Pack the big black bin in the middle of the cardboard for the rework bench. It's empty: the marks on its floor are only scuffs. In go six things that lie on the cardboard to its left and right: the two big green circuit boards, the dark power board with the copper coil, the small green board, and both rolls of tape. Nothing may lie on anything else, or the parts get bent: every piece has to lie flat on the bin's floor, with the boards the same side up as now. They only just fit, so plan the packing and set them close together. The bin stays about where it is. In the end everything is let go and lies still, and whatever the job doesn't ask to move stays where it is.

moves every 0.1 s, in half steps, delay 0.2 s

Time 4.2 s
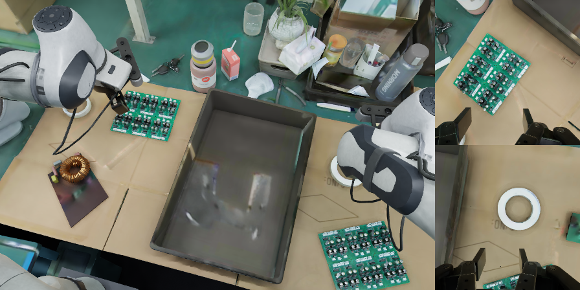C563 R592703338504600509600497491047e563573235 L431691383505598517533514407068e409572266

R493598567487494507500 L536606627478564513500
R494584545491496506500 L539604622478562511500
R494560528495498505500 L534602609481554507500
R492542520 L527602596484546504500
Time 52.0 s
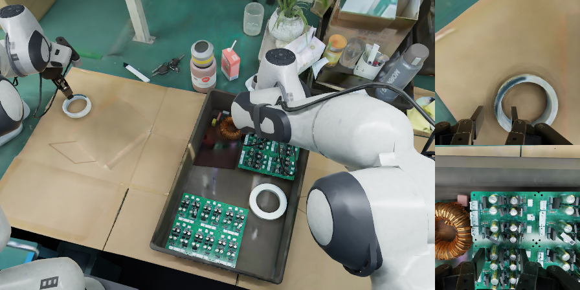C563 R531730375499600498597500476048e553600276 L363735418500600500567500426038e389608316

R497540513 L497532505
R495530514 L497524505
R495522514 L497516505
R494516512 L497510505
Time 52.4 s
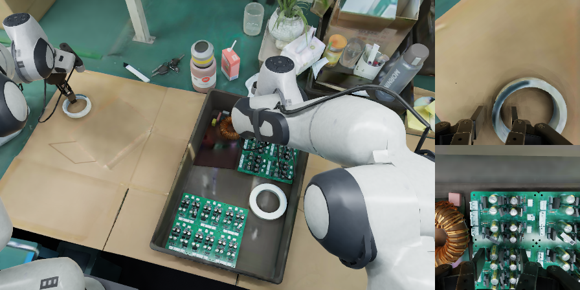C563 R531736374499600498597501475048e553602278 L363740418500600500567500426038e388611317

R494514512 L497506503
R496514509 L497504503
R496514509 L497504503500500500462
R496514509 L497504503500500500462
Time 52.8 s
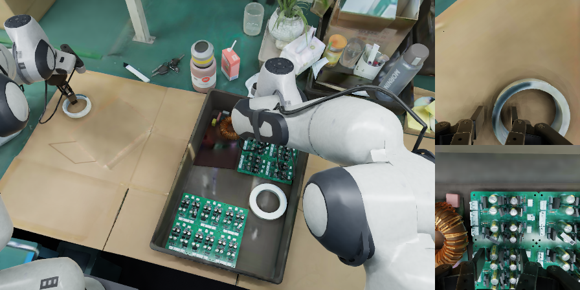C563 R531737375499600498597501475048e553603279 L363741418500600500567500426038e388612318

R496514509 L499504502500500500462
R496512509 L498504500498500500478
R496510507503500497518 L498504500498500500490
R497506505501500498518 L498504500498500500490
